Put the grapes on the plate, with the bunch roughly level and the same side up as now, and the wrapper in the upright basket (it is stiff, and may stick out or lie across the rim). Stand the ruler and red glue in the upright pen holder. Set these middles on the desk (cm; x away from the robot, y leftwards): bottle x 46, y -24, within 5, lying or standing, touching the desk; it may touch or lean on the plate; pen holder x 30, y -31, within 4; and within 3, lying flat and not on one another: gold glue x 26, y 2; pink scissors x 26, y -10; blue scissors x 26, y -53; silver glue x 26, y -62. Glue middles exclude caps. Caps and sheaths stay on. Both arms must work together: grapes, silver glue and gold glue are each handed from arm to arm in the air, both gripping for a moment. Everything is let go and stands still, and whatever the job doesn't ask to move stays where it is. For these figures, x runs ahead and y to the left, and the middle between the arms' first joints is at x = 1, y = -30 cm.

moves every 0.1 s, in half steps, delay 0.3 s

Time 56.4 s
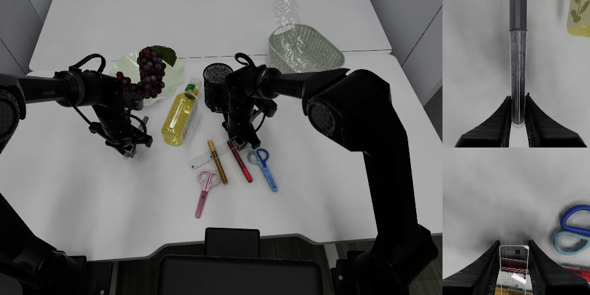C557 R515668366502600499557498418029 L446658351500600501596501472015

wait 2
R500496500
R500492500
R500476500
R499458502
R500438500
R499424502
R499434502
R499450502
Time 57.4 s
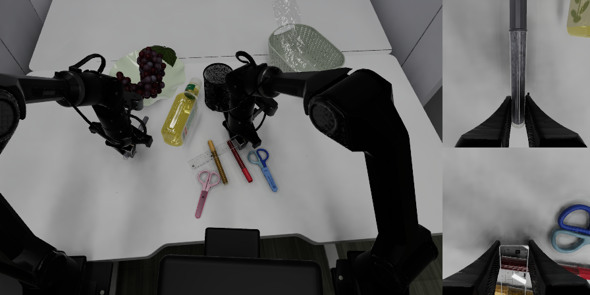C557 R515666366502600499557498418029 L446658351500600501596501472015

R500470500
R500480500
R499484502
R499484502
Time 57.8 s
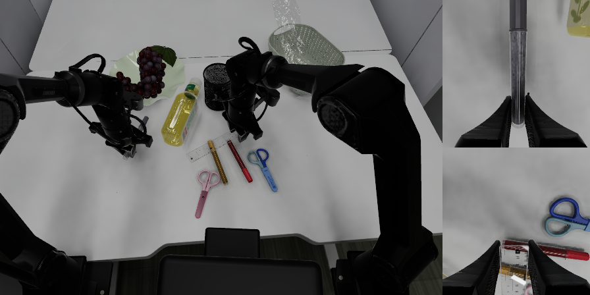C557 R515658366502600499557499418029 L446658351500600501596501472015

R499484502
R499486504
R499488502
R499492502
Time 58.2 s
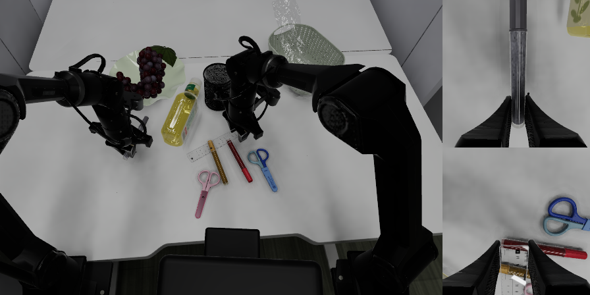C557 R515658366502600499557498418029 L446658351500600501596501472015

hold
hold
hold
hold
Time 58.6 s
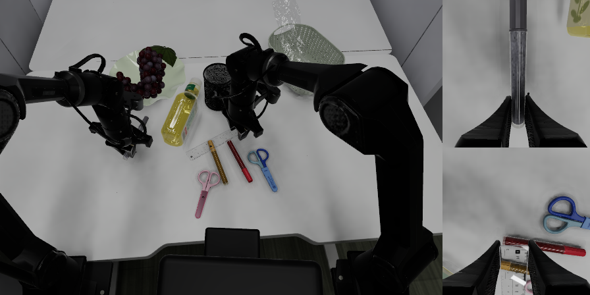C557 R514656366502600499557499418029 L446658351500600501596501472015

R497496507506496502490
R492492514509494505490
R482482531517486511490
R474474546525478514490
R467462558532472517490
R464454566537470516490
